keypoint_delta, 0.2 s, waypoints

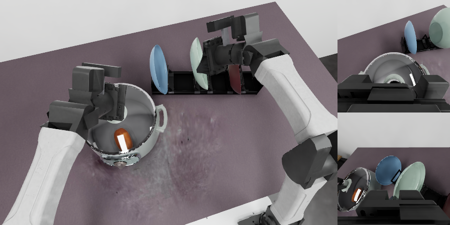R 105 571 418, -64 63 44, 73 31 60, 3. L -169 586 278, 10 78 62, 99 0 -15, 45. Camera 776, 0 91 42, 100 0 0

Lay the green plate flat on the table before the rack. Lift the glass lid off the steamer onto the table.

R491466491501498503494496498 L499459498458492517547492504
